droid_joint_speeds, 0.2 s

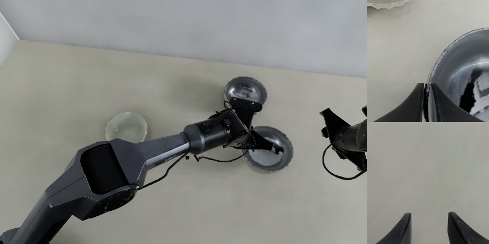R joints -8 101 -59 -2 26 46, 394 -369 112, 44 -10 -89, -74 -61 -29, 35. L joints -51 136 -112 8 41 -40, 377 -142 80, 37 -31 -87, -32 -93 19, 6. Camera 31 -23 728, 50 8 -86, 15 -99 0

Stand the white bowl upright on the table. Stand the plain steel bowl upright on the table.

[0.00, 0.00, 0.00, 0.00, 0.00, 0.00, 0.64, 0.01, 0.06, 0.08, 0.00, -0.14, 0.03, 1.00]
